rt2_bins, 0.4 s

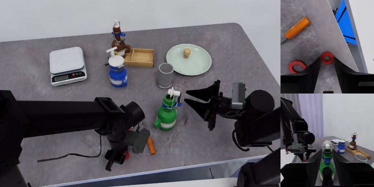R 254 -168 190, 39 92 7, 92 -39 1, 29. L 166 47 18, -5 -8 -100, -89 45 0, 33. Camera -117 14 717, 60 -6 -80, -10 -100 0

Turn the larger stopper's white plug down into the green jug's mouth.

0 128 128 128 128 128 128 168 129 127 133 128 128 128 179
